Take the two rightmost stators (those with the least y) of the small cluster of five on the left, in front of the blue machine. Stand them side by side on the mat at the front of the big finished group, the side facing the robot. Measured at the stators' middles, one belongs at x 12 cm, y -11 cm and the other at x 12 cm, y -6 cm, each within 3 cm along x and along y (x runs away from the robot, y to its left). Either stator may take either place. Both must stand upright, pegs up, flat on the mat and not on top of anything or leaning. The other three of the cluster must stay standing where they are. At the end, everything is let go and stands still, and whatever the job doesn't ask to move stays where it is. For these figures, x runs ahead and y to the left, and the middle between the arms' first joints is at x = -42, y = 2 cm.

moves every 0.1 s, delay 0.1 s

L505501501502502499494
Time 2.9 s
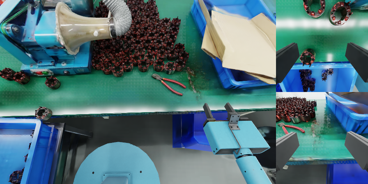C568 R571619287498538592600500503072e578598141 L363614306502600503600498502072e357590250

R500498502 L511504500504505499494
R500498501 L520505502507509498500
L527506504510512496500
R500498501 L532507504512514495500
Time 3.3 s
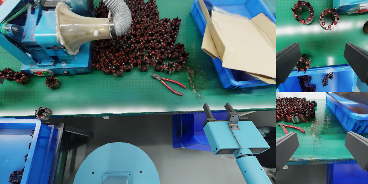C568 R571619287498538592600500503072e578598141 L371614309507599515599494489067e358593246

R500499501 L535508504513515495500
R499499501 L536509503513516496500
L536509503513516496500
L536509503513515495500e508517473
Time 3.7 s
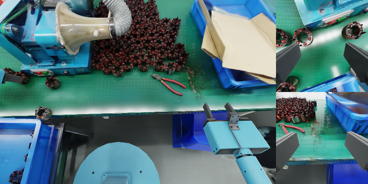C568 R571619287497538592600500503072e578598141 L388616313520592533593493464067e363600237

L536509503513516495500e548519468
L535508503512515495500
L536507502511512494500
L527507501509510496500e514509478
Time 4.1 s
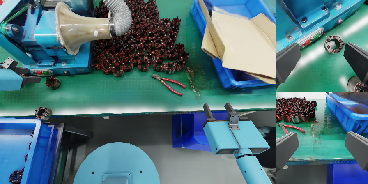C568 R571619287498538592600500503072e578598141 L403618316534582545582498443067e374605227

L522506500507508496500
L513506499505507499500
L510505498503505499500
L505504498e488502496
